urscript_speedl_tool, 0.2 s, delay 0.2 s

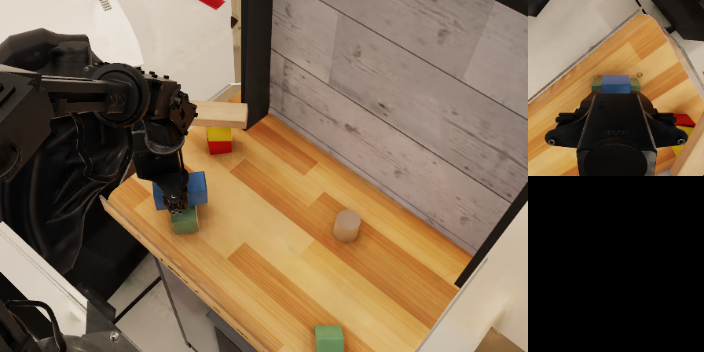R -100 544 342, -1 100 -1, -18 1 98, 28. Camera 597, 0 83 55, 100 0 0

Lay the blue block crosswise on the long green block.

speedl(in_tool([-0.001, 0.004, -0.004, 0.00, -0.01, 0.00]), a=5)
rq_move(255)
